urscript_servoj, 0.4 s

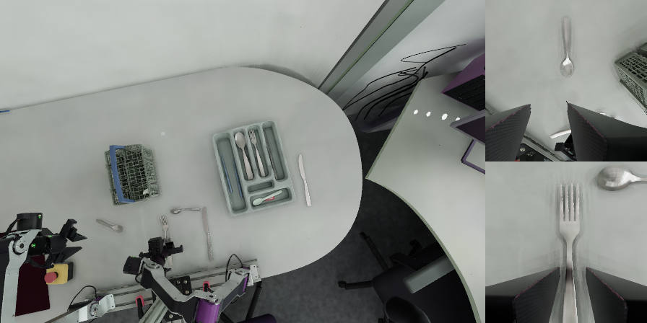R joints 67 108 60 -34 19 67, 190 -4 25, 34 -1 -94, -2 -100 0, 27. L joints -2 99 87 -89 14 -53, 265 244 181, -17 -24 -96, 81 -59 1, 34. Camera 348 -358 1094, 10 -2 -99, -20 -98 0
servoj([1.1628, 1.8775, 1.0487, -0.5926, 0.3245, 1.1656]) # right
rq_move(176) # right
servoj([-0.0266, 1.7240, 1.5252, -1.5472, 0.2453, -0.9323]) # left
rq_move(158) # left

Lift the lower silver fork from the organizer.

servoj([1.1421, 1.7376, 1.1547, -0.8287, 0.3207, 1.1457]) # right
rq_move(174) # right
rq_move(157) # left
